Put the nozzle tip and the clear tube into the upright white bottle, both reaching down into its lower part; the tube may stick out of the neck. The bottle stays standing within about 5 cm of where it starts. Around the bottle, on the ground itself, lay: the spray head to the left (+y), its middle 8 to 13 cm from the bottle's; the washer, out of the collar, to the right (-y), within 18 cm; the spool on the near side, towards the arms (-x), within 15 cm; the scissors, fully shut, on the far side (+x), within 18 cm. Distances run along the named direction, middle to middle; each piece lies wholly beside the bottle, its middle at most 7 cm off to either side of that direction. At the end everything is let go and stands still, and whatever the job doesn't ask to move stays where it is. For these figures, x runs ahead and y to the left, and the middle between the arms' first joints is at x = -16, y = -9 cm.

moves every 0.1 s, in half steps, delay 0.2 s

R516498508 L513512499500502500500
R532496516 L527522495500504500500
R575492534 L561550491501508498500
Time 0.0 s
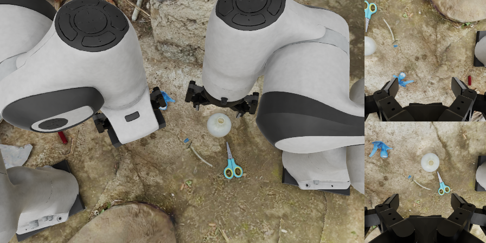C572 R516641304503600500598497479085e632554278 L469640297496600501409496458085e368551247

R615490553 L590576482498512499500
R652488567501498503500 L616602475498516499460
R673486573 L633620471495516502460
R682488572502498507500 L641626472495516502460
R684490569502496507500 L647628474495514502466
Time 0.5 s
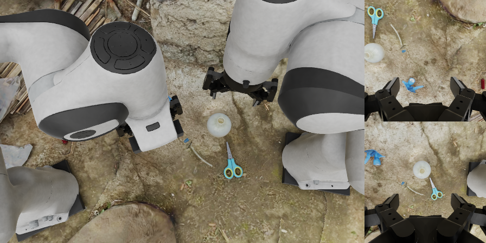C572 R535638315504600500597496477085e643564273 L485653295499600503406500466068e382548253

R679492565502496507500 L648628474495512502475
R675494563502496507500 L648630474495512502484
R670494564502496505500 L646632476496512500494
R669496563500496504500 L645634477496512500500
R661496560 L640638480497510501500
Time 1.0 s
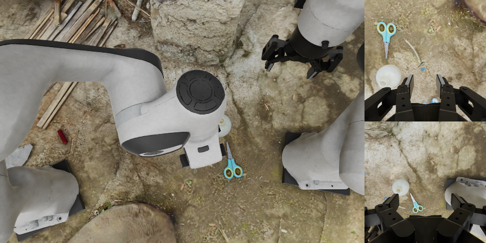C572 R566634329502600500597498477085e659584259 L509675290500600501403500476038e413548264

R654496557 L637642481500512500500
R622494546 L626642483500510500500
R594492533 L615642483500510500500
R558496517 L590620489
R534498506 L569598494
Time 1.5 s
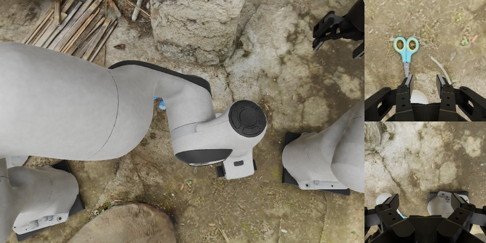C572 R589633339499600500597501477085e661596249 L529698286500600499401500484038e439558272

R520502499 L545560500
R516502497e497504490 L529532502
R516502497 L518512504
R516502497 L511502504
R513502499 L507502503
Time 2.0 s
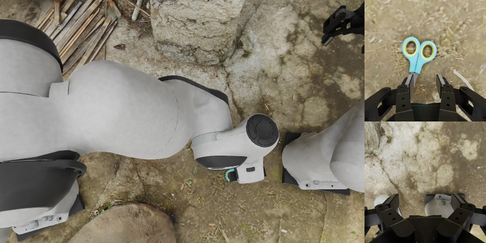C572 R591633340499600500598501478085e661597248 L535707286499600499401499485038e450566275

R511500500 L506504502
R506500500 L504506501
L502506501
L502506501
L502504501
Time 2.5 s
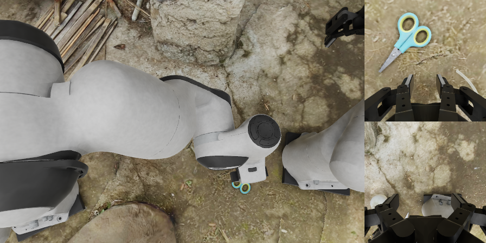C572 R593633340500600500598500479085e661597247 L536707286500600500401500484038e450567275

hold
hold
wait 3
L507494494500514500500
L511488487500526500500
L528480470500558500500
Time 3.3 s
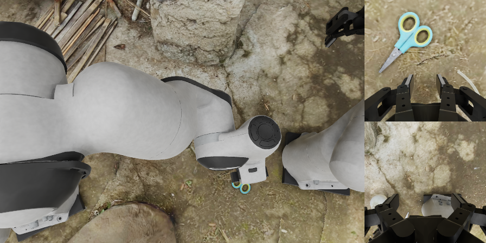C572 R593633340500600500598500479085e661597247 L537708286500600501401500486038e451567275

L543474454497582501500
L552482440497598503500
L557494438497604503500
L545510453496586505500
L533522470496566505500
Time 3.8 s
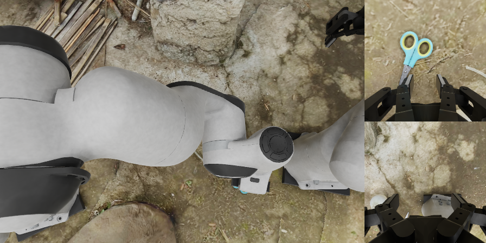C572 R593633340500600500598500479085e661597247 L544704278502600502405501530038e452568274

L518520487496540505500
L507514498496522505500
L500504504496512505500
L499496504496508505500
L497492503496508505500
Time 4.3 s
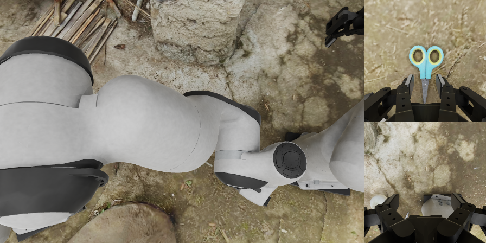C572 R593633340500600500598500479085e661597247 L549708274502600502415501553038e456572275

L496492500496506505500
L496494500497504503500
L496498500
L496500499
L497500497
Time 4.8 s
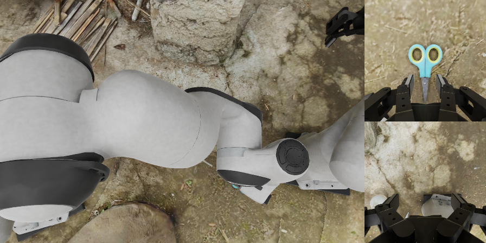C572 R593633340500600500598500479085e661597247 L549707274500600500417500555038e456572276

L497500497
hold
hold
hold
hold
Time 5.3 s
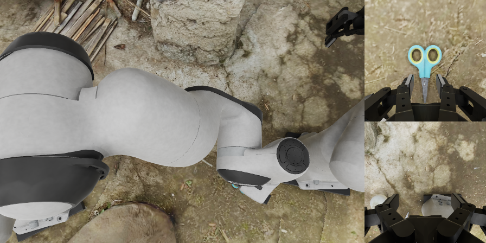C572 R593633340500600500598500479085e661597247 L548707274500600500417500556038e456573276

L498508499
L498516499
L498524499
L500530500
L504528501
L507522503
L511514504
L513508505
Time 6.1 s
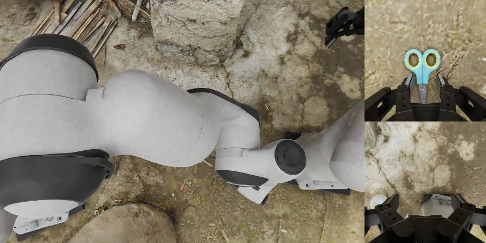C572 R593633340500600500598500479085e661597247 L546711273498600499417499556038e457574277

L515504506
L515504506
L512504507
L507504503
L504504500501500498462
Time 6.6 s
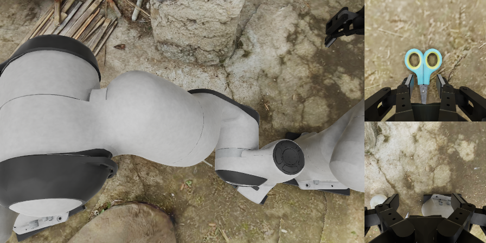C572 R593633340500600500598500479085e661597247 L548711274500600500417500556038e458575277

L501502496500500500462
L501500498500500500466
L500498500500500500475
L498498499500500500482
L497500501500500500482
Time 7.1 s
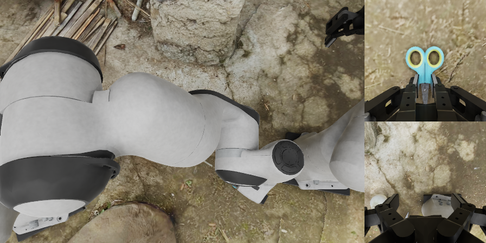C572 R593633340500600500598500479085e661597247 L549712274500600500417501556019e458575277

L497486501500500500482
L497472501
L495432509500490500490
L490396515499482502490
L475366544499454502490
L459350570497428503490
L439364605497400503490
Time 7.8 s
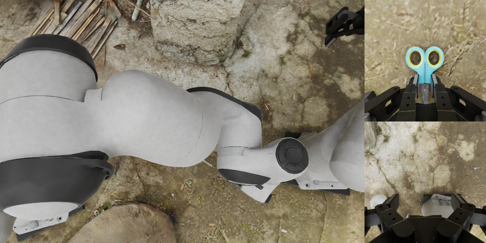C572 R593633340500600500598500479085e661597247 L551701277502600501411501545019e453570276

L419388630496382505490
L407424645494370504490
L404452648492364504490
L405482646493362502490
L408500643491362501490
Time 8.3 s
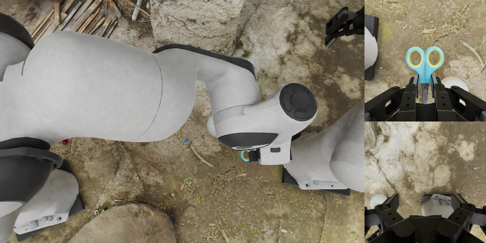C572 R593633340500600500598500479085e661597247 L544684302502600503402502479019e444562277

L415524637491364501490
L423540631492368499490
L438572615493382497490
L451600601493394497490
L468620569493422497490
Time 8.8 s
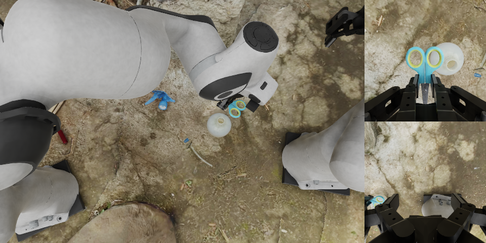C572 R593633340500600500598500479085e661597247 L529687333499600503452502412019e442563282

L483628545494446498490
L501608520494470498490
L511584504495484496490
L513550499495492496490
L514526497495494496490
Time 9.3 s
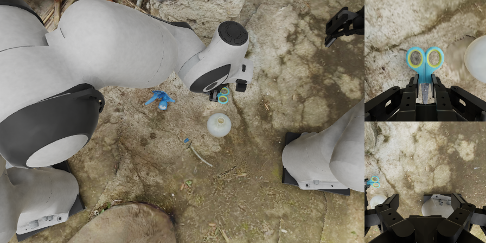C572 R593633340500600500598500479085e661597247 L523709343498600502484502401019e449571289

L513508494495496496490
L512500492493496495490
L508500490493496495490
L506500489493496495490
L504502489493498495490
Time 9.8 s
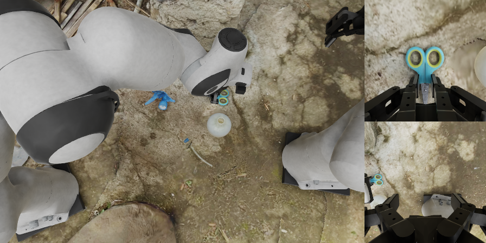C572 R593633340500600500598500479085e661597247 L524711344498600503485502401019e452574290

L504502489495498496490
L504502491494498498490
L502502494
hold
hold
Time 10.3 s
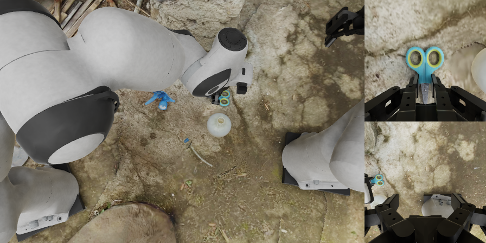C572 R593633340500600500598500479085e661597247 L524711343500600501488501401019e452574290

hold
hold
hold
hold
hold
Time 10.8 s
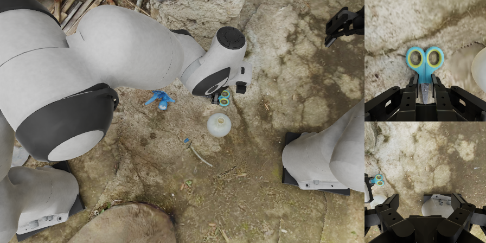C572 R593633340500600500598500479085e661597247 L524711343500600500487500401019e451574291

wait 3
L498498499500500500514
L498498499500500500512
L498498499500500500512
L498500499500500500505
L498484499500502500500
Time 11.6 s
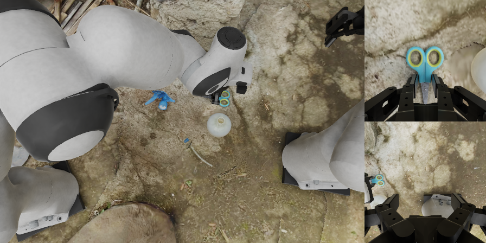C572 R593633340500600500598500479085e661597247 L524711343500600500487500401031e451574290

L497470497500506500500
L492438488500526500500
L484410479500544500500
L470398459502578501496
L453398442502604501500
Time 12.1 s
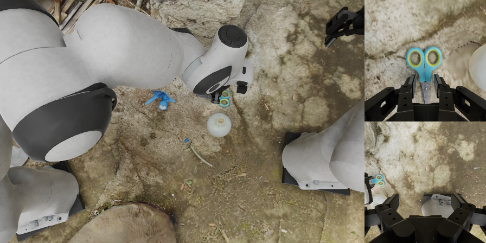C572 R593633340500600500598500479085e661597247 L526706342500600499473499404030e448570289

L436420425504622501500
L425440416504632501500
L418462412504636501500
L416474411504638500500
L419488414505640498500
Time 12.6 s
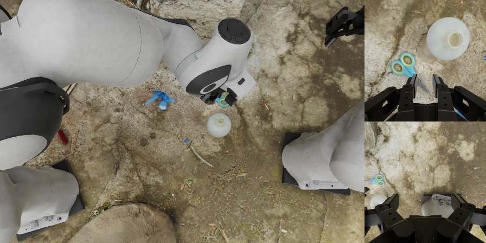C572 R593633340500600500598500479085e661597247 L519694329500600497413498450026e438561285

L422496417506640496500
L424510418506640496500
L426522419506640496500
L432544425507630494500
L435562433507618494500
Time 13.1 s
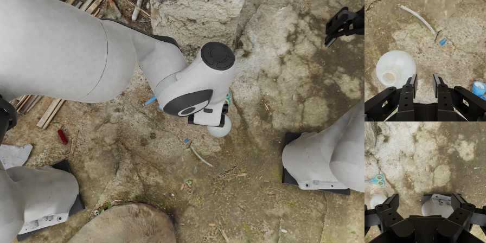C572 R593633340500600500598500479085e661597247 L509696313499600497407500536026e432556282

L448564451507588494500
L459562466506562496500
L477542483506536496500
L489524494504520495500
L496510500504510495500
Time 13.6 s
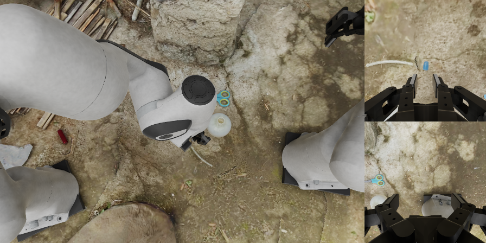C572 R593633340500600500598500479085e661597247 L502705304498600498432500573026e431556281

L497504503504506495500
L497502503503504497500
L495502502503504497500
L494502500
L494502498
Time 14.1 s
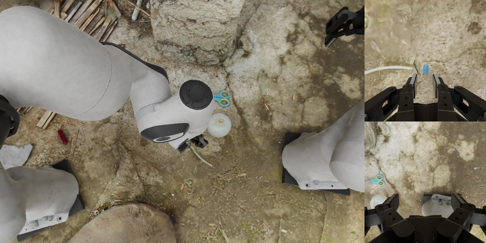C572 R593633340500600500598500479085e661597247 L502707305499600499435500576026e432556282

L495502496
hold
hold
hold
hold
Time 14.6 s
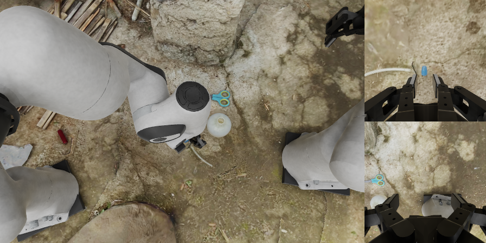C572 R593633340500600500598500479085e661597247 L501707304500600499436500577026e432556283

hold
hold
hold
L501504503
L501512503
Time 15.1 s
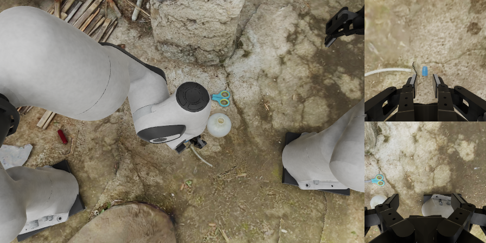C572 R593633340500600500598500479085e661597247 L501707304500600499435500576026e432556283

L502520501
L502530501
L500532500
L499530502
L500524504
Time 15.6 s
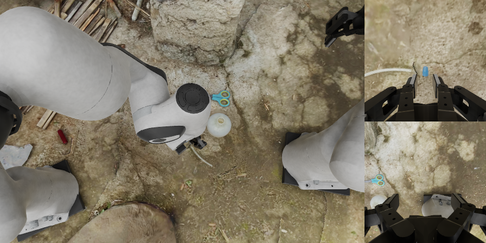C572 R593633340500600500598500479085e661597247 L501709304500600500435501576026e433557283

L502518507
L504514508
L504512508
L504512508
L504512506
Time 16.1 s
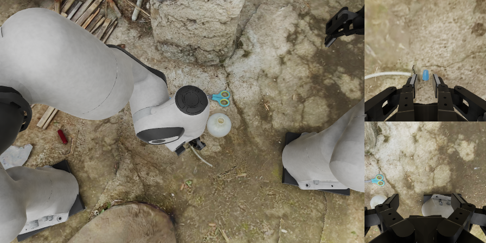C572 R593633340500600500598500479085e661597247 L501711304500600499435501576026e435558284

L504510506502500501474
L506506502500500500474
L506504500500500500477
L505500498500500500486
L504500500500500500490
L501500498500500500490
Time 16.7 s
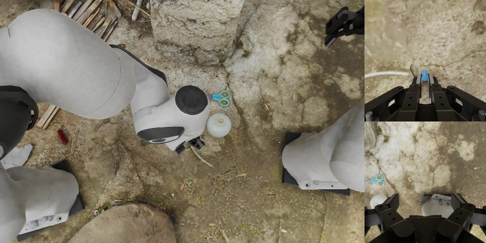C572 R593633340500600500598500479085e661597247 L501712305500600500435500576010e435559285

L500484500502498501490
L500468500504496501490
L509434505519486501490
L512402507533476502490
L518388509548466503490
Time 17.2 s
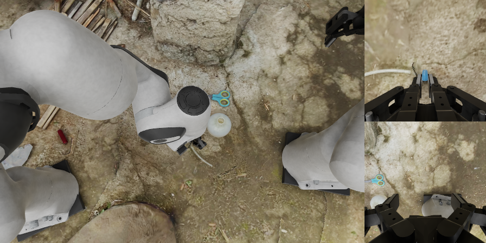C572 R593633340500600500598500479085e661597247 L503709305501600504433498574010e434557281

L515398506546468502490
L519400507554460499490
L508426512541468498490
L516428521553460494490
L526424527566452488490
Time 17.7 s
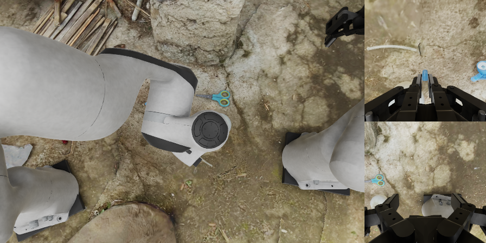C572 R593633340500600500598500479085e661597247 L509695305498595530420481557010e431554272

L537418531580446481490
L552414526589446473490
L559424524591450468490
L561438525591454463490
L560462529588460460490
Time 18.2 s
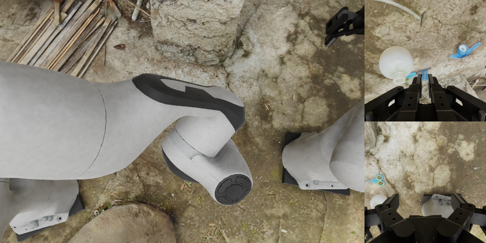C572 R593633340500600500598500479085e661597247 L516680310493568573404475515010e436556264

L557480530586466459490
L547504528570474466490
L540522525557480472490
L524528522536486484490
L515526518521490491490
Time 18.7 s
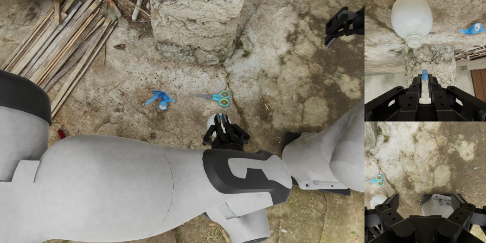C572 R593633340500600500598500479085e661597247 L525678312491534593400495492010e450565257

L505520515511494498490
L501514513507494498490
L496504509506496500490
L495496507506496502490
L493490506
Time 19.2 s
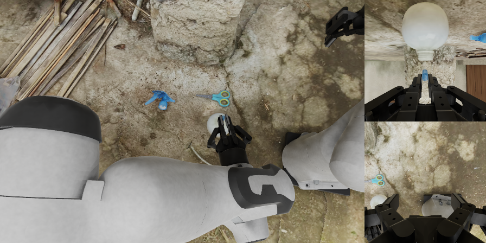C572 R593633340500600500598500479085e661597247 L527685313489528595401500489010e458573255

L493486506
L493486506
L492486505
L494490504
L495494502
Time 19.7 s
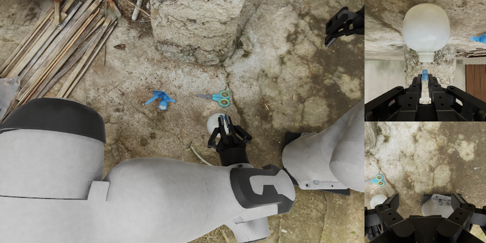C572 R593633340500600500598500479085e661597247 L527685314489527596401500488010e459574255

L498496499
hold
hold
hold
hold
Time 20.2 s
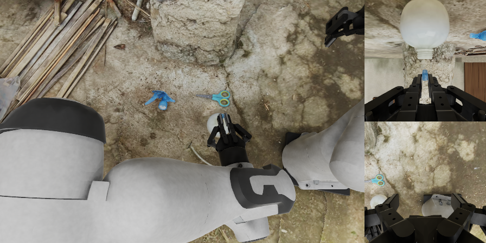C572 R593633340500600500598500479085e661597247 L527684314488525596401500487010e459574255

L499504497
L498508499
L497516501
L499524504
L499530504
L501532503
L501528503
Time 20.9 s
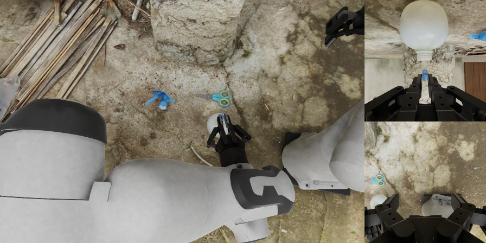C572 R593633340500600500598500479085e661597247 L526685314488525596401499488010e460575255

L503524503
L503518503
L503512503
L503510503498500495490
L503508503498500495490
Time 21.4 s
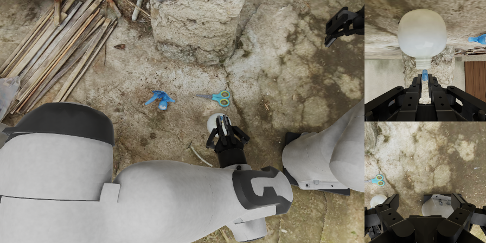C572 R593633340500600500598500479085e661597247 L526688314488525596401497488010e461577255

L501508503498500495514
L501508503498500495514
L501508503497500497514
L501506503499500497505
L503494493498500499500
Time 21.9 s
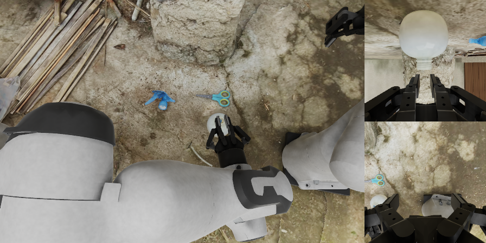C572 R593633340500600500598500479085e661597247 L526689314488526596401500487024e461577255

L503482482499502502500
L505468463490504515500
L502454449481508529500
L496452443464514555500
L486456439449520573500
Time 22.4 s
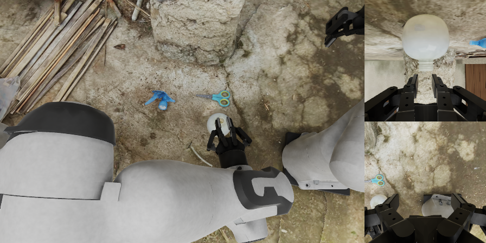C572 R593633340500600500598500479085e661597247 L528688310489529595401492491024e459575256

L480472445438528586500
L471486453432534592500
L465500457430544591500
L461508456428550590500
L460514453425558585500
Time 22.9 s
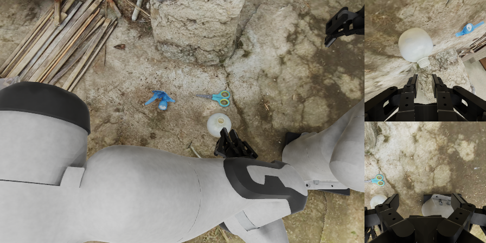C572 R593633340500600500598500479085e661597247 L529685301485552584415450516024e454568259

L459518450425564581500
L461520449423570574500
L461522449424574567500
L461524449424580561500
L461528451424584555500
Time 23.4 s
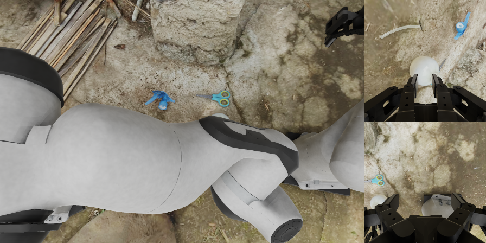C572 R593633340500600500598500479085e661597247 L526691293480580557468440573024e448564267

L461534451422588548500
L458538452423590542500
L459546457428588533500
L459554461433582526500
L463556467447564516500
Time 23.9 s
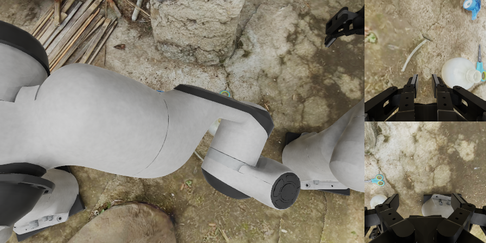C572 R593633340500600500598500479085e661597247 L522698287479594527527479594024e446563275

L469554469460546511500
L478538475474528505500
L483522477483518504500
L487508478490510503500
L490500481493506502500
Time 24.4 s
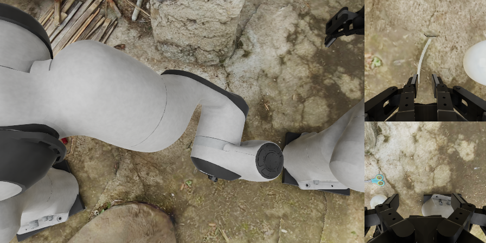C572 R593633340500600500598500479085e661597247 L519706285478596515548497588024e446564280

L489500483493504502500
L489500485493504502500
L489500489495504502500
L489498494
L493496497
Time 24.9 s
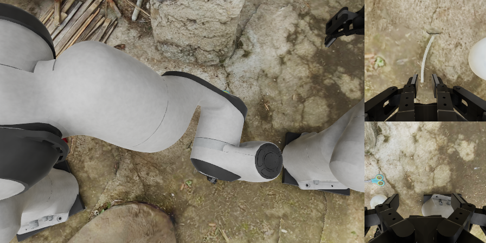C572 R593633340500600500598500479085e661597247 L519706283478597513550500587024e446565280

L496496499
L497494501
L499494502
L499494502
hold
